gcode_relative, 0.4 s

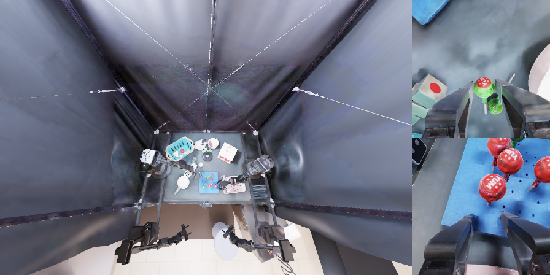R -169 -95 30, -17 78 -60, 98 22 1, 31. L -42 166 42, 0 2 -100, -80 60 1, 26. Camera -252 44 1246, 44 -3 -90, 0 -100 3

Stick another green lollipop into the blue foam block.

T1 G91 G1 X0.0 Y0.0 Z0.0 A0.0 B0.0 C0.0 S30.7
T2 G91 G1 X-8.1 Y-15.1 Z11.6 A-11.7 B8.6 C7.3 S7.9
